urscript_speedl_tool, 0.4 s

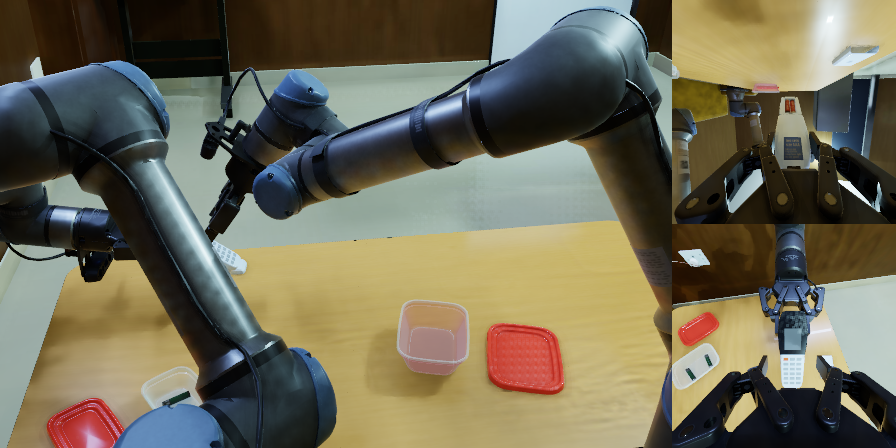R -219 609 1009, -56 83 2, 3 0 100, 75. L -280 633 1015, 100 9 -3, 3 1 100, 53. Camera 775, 0 51 86, 100 0 0

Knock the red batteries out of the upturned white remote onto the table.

speedl(in_tool([0.000, 0.000, 0.086, 0.00, 0.00, 0.00]), a=5) # right
rq_move(38) # right
speedl(in_tool([0.001, 0.000, 0.000, 0.00, 0.00, 0.00]), a=5) # left
rq_move(214) # left
